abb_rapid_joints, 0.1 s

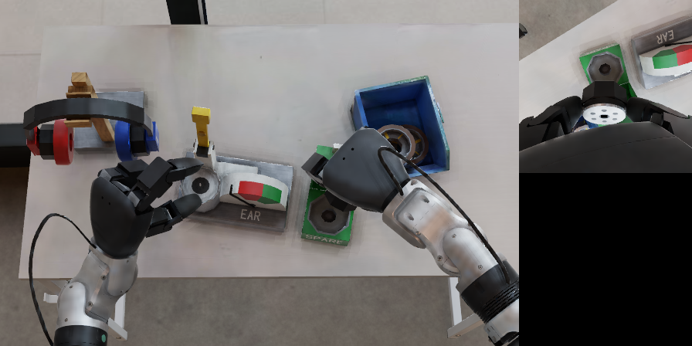R joints -43 -59 46 1 -36 -12 7, 338 -116 130, 7 7 -100, 49 87 10, 41, tips -26 61 129, -28 112 127, -56 47 56. L joints -19 17 -4 25 46 -44 39, 331 72 184, 47 -85 -26, 37 -8 93, 54, tips 14 46 127, 13 109 132, 44 34 51. Camera 39 1 1029, 34 -1 -94, -3 -100 0
T_ROB_R: MoveAbsJ [-42.7,-58.8,45.9,0.9,-36.0,-11.5,6.5], vmax, fine, tool0;
T_ROB_R: g_MoveTo 41.3;
T_ROB_R: Set_thumb [-26.3,60.8,129.5];
T_ROB_R: Set_index [-27.7,111.6,126.5];
T_ROB_R: Set_middle [-56.3,47.2,56.0];
T_ROB_L: MoveAbsJ [-19.4,17.1,-3.9,25.2,45.8,-43.9,38.8], vmax, fine, tool0;
T_ROB_L: g_MoveTo 54.0;
T_ROB_L: Set_thumb [13.7,45.5,126.7];
T_ROB_L: Set_index [12.9,108.6,132.3];
T_ROB_L: Set_middle [43.9,34.2,51.5];

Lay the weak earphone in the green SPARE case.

T_ROB_R: MoveAbsJ [-39.8,-63.2,46.8,0.2,-46.0,-15.3,-4.0], vmax, fine, tool0;
T_ROB_R: g_MoveTo 24.1;
T_ROB_R: Set_index [-27.7,111.6,126.6];
T_ROB_L: g_MoveTo 59.8;
T_ROB_L: Set_thumb [13.5,46.3,126.6];
T_ROB_L: Set_index [12.8,108.0,132.2];
